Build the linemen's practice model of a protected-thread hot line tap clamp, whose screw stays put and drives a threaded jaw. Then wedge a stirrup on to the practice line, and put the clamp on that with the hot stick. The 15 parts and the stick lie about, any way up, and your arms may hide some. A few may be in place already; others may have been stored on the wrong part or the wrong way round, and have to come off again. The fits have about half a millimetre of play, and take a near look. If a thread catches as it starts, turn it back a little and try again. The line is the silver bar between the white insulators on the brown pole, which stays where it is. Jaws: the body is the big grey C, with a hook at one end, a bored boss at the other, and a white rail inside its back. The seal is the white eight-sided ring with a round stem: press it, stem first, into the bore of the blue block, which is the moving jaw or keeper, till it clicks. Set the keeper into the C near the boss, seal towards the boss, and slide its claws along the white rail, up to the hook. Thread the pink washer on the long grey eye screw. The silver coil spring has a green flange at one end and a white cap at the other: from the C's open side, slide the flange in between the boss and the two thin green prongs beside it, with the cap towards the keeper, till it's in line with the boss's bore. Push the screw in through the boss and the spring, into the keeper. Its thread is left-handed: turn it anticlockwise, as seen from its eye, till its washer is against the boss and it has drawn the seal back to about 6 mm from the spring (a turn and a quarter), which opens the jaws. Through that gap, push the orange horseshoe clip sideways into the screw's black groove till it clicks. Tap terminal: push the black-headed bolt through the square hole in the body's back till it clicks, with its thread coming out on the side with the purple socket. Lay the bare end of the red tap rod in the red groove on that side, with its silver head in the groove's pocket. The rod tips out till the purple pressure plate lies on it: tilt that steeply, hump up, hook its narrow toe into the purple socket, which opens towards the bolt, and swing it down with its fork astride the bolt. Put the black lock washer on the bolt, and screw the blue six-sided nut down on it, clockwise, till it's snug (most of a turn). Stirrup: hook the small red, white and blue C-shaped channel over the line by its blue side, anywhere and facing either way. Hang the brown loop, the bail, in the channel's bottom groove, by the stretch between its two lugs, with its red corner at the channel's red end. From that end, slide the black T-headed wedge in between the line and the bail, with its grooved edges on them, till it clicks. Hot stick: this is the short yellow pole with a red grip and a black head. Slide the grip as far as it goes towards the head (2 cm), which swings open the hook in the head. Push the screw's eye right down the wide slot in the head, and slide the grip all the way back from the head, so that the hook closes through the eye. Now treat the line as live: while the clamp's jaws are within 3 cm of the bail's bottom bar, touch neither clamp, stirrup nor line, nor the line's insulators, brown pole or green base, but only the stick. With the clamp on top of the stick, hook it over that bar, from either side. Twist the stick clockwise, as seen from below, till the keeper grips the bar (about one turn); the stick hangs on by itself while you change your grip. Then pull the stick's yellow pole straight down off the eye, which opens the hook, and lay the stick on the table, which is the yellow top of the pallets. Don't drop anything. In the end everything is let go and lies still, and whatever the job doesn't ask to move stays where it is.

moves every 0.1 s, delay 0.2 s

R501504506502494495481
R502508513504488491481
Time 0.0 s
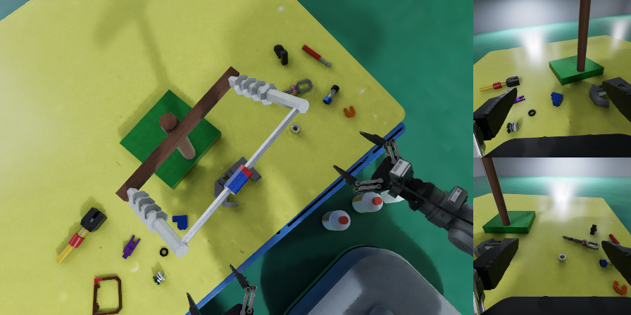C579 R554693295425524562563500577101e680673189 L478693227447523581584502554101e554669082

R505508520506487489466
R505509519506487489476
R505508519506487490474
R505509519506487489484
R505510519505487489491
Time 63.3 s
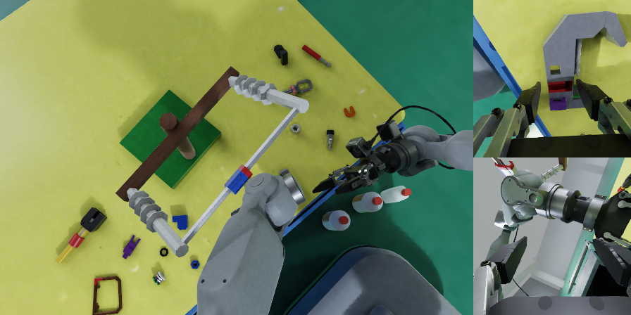C579 R539685267414474456466593511084e672651276 L524729271522597512455499589046e479601196

L501498501
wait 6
L493495488
L486491475
L483491472
L485492470
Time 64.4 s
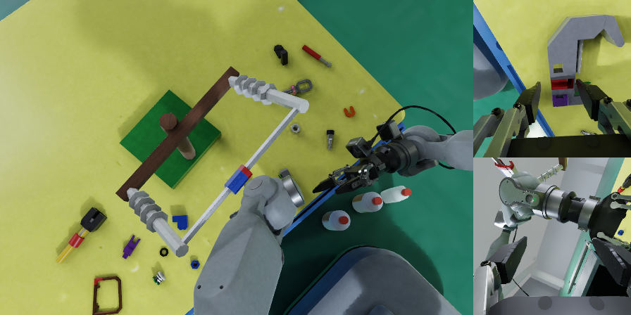C579 R539685267414474456466593511084e672651276 L523727268522597513454499589046e477599193

L485491469
L484491471
L485491471
L484491469
L485492470
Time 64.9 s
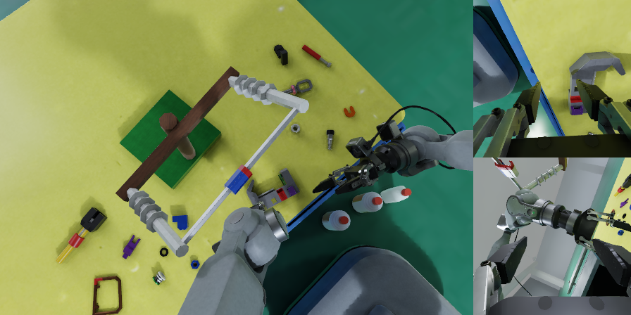C579 R539685267414474456466593511084e672651276 L515721254522597513454499589046e471592179

L485491470e496483474
L485490468e496483471
L484491470
L485492470
L484491468
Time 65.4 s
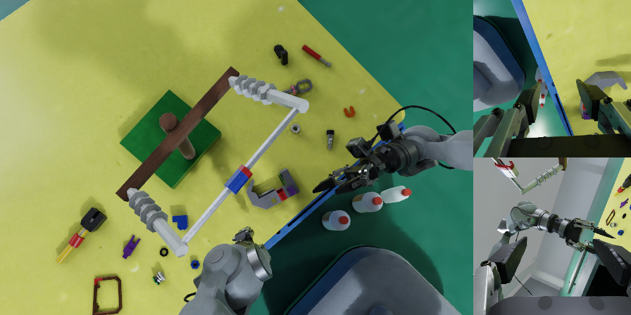C579 R539685267414474456466593511084e672651276 L507716240522597513454498589046e468585165

L485492470
L485491471
L484490469
L485491471
L484490472
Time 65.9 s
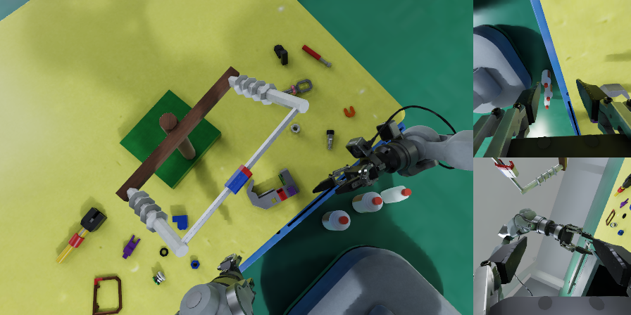C579 R539685267414474456466593511084e672651276 L499711225522597513455499589046e467580148

L483490474
L483491478
L489494485
L490496497
L490497505
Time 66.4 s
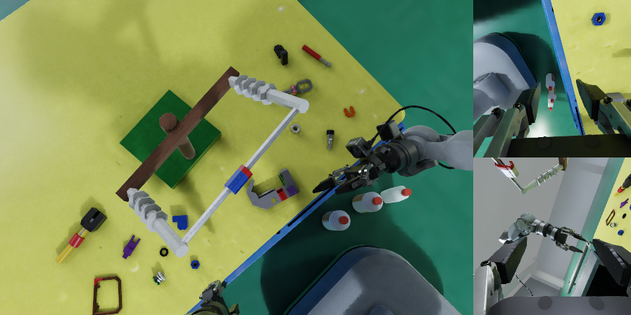C579 R539685267414474456466593511084e672651276 L491706213522597513455499589046e468577133

L489497508
L491497508
L494498506
L494498505e498504501
L495498505e498504501
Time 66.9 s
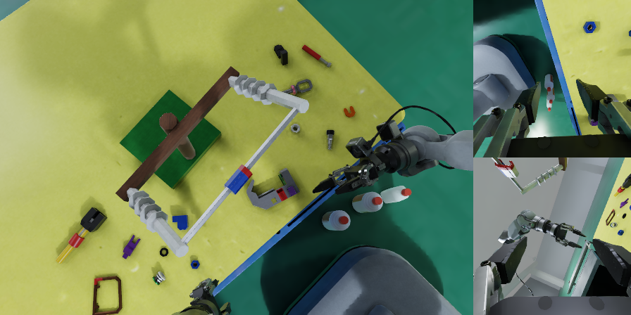C579 R539685267414474456466593511084e672651276 L487704215522597512454499589046e469576133

L494499505
L494499504
L497500503
hold
hold
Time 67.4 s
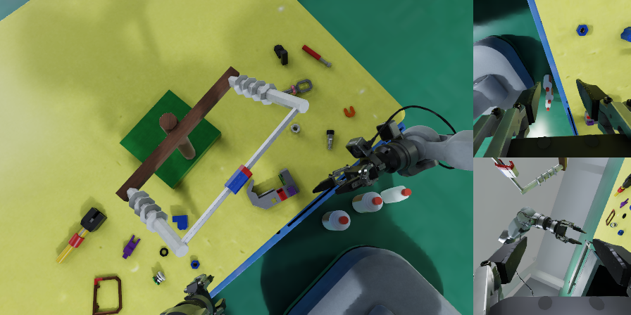C579 R539685267414474456466593511084e672651276 L484702218522597512454499589046e468577134

hold
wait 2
R488507497507501499489
R476514495514501497489
R470513494516501497487
R470512495517502498493
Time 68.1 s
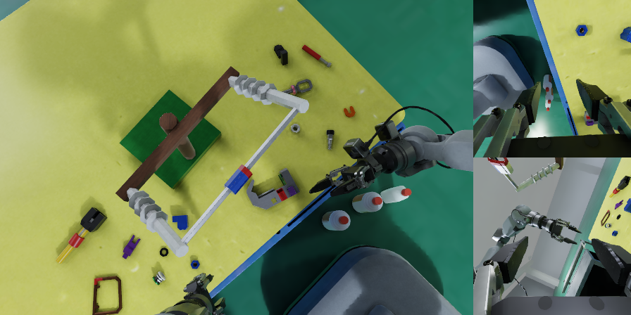C579 R536688266413479455468593518078e671651277 L484703218522597512455499589046e468577134

R471513494517502498500
R471513494516501497500
R471513494516501497500
R471513493517501497500
R472514492516501497500e487511499
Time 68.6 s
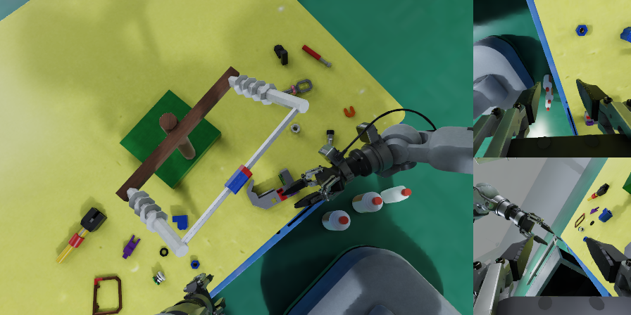C579 R521696264411498455475584547069e665654278 L484703218522597512455499589046e468577134

R471514492516501498500e486512498
R471513494516502498500
R471513494516502497500
R471513492516501497500
R471514491516501497500
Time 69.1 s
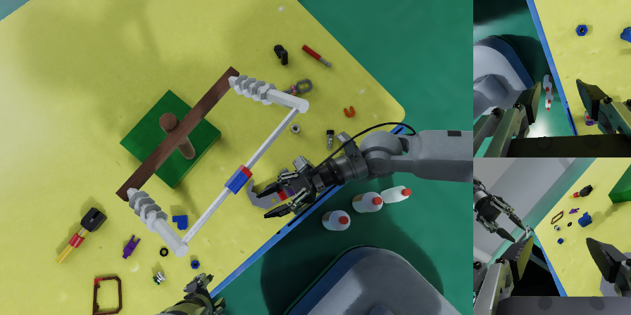C579 R506705261410518460481567572069e657659279 L484703218522597512455499589046e468577134

R471514492516501497500
R471514492516501497500
R471515492517501497500
R472515492517501497500e475513496
R472515492516501497500e473513494
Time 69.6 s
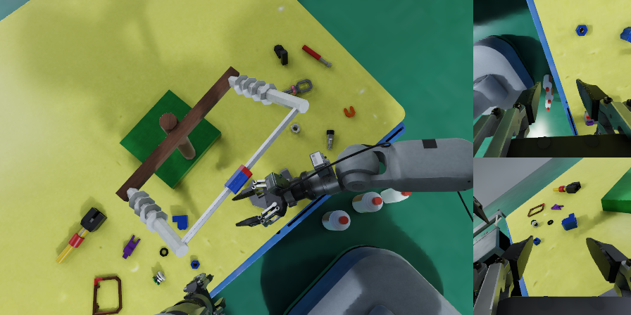C579 R490714258411534471488543590069e646663280 L484703218522597512455499589046e468577134

R471515493515501497500
R473516495515501497500
R477514496514501497500
R483512497510501497500
R486510498507501499500
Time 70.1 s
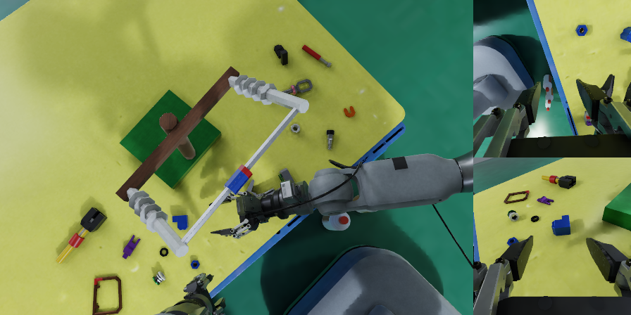C579 R476721255412546485491515598069e632668278 L484703218522597512455499589046e468577134

R489510500505501499500
R491510499503500498500
R492507501503500499500
R493506502503501500500
R495506501503501499500
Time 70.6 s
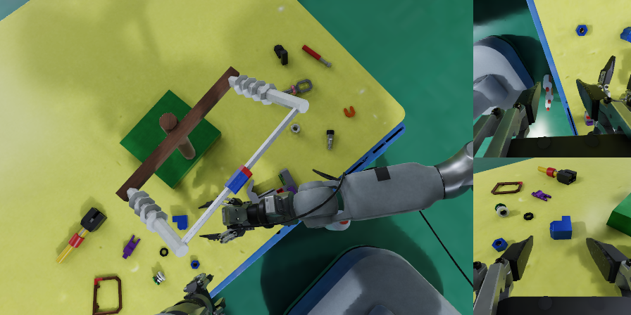C579 R469725253413549491492505600069e623670276 L484703218522597512455499589046e468577134

R495506499
R494505500502500499500
R496505501
R498503501
R500503502
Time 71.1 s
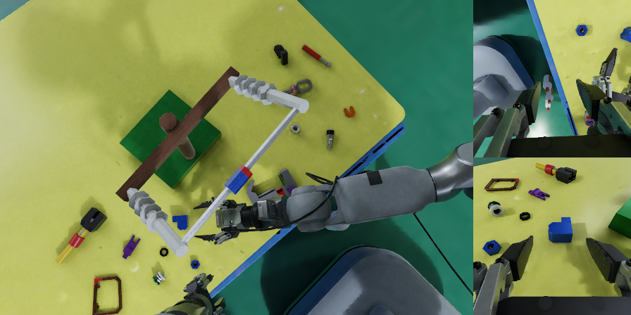C579 R466727253414550493493502600069e620671275 L484703218522597512455499589046e468577134

R500502502
hold
hold
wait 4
R497503500501499500485
R495505500501499500485
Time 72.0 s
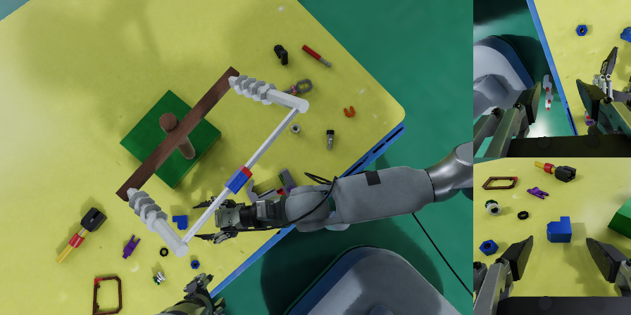C579 R466728253414550494493501600069e619671275 L484703218522597512455499589046e468577134

R493506500500500500490
R492507500
R495505500
R496505501
R495504500
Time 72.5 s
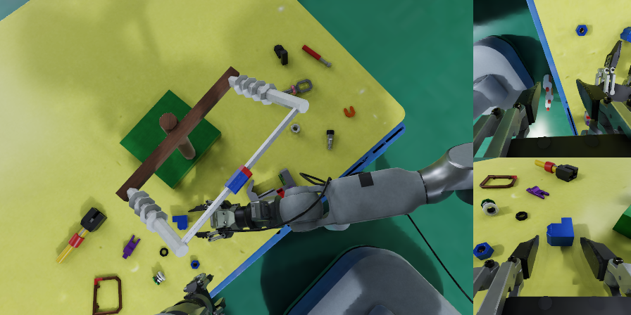C579 R463730253414550493493501600055e616671274 L484703218522597512455499589046e468577134

R494505499
R496503500
R497503501
R495504500
R495504499
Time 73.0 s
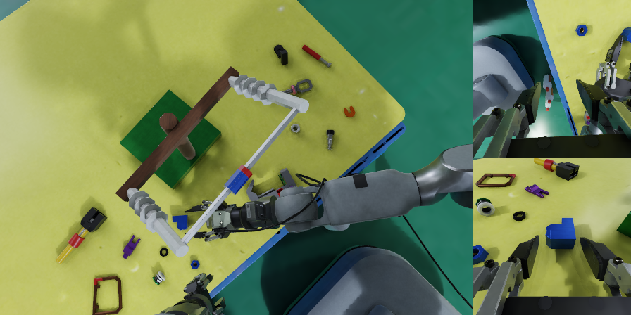C579 R460732253414550493493501600055e613672273 L484703218522597512455499589046e468577134

R498503500
hold
hold
hold
R500500500500500500460
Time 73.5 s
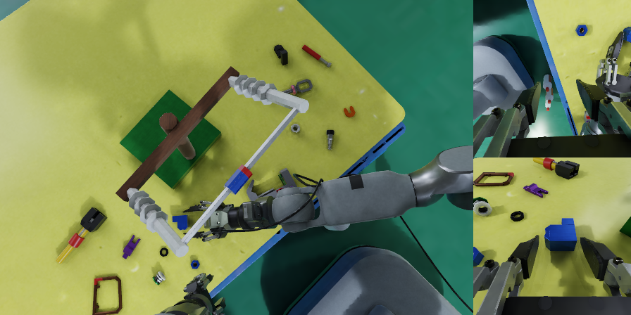C579 R459733253414550493493501600055e612672272 L484703218522597512455499589046e468577134

R500500500500500500460
R500500500500500500460
R500500500500500500464
R500500500500500500464
R500500500500500500464
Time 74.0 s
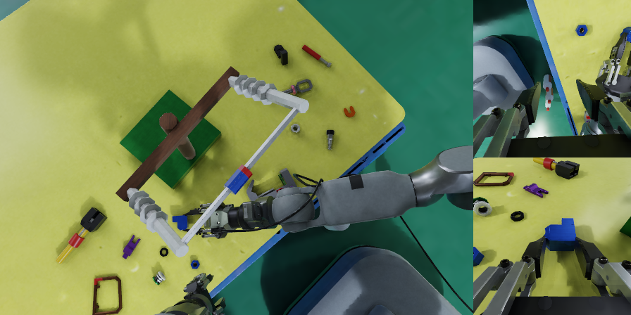C579 R459733253414550493493501600037e612672272 L484703218522597512455499589046e468577134

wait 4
R500491500
R500482500
R499475501
R499474502
R499484501
R499493501
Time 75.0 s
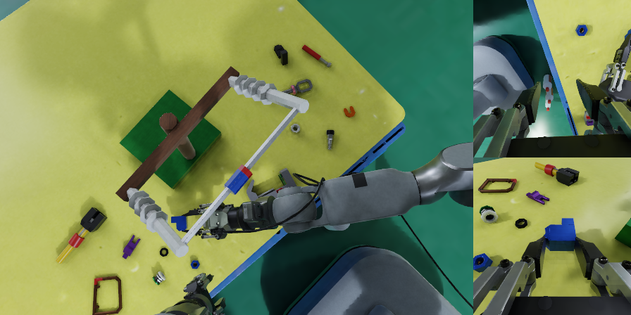C579 R459727252414551493492501600037e612671274 L484703218522597512455499589046e468577134

R501499502
R501499502
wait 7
R510495503492500501490
R520489506485500501490
R525488511483501501490
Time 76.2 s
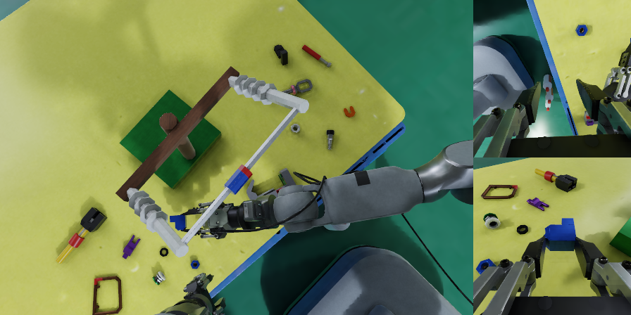C579 R459724252414550492492503600037e614670275 L484703218522597512455499589046e468577134

R524486507483500501490
R524486506483500501490
R523486508482501502490
R524487508482500502490
R525489508483500501490
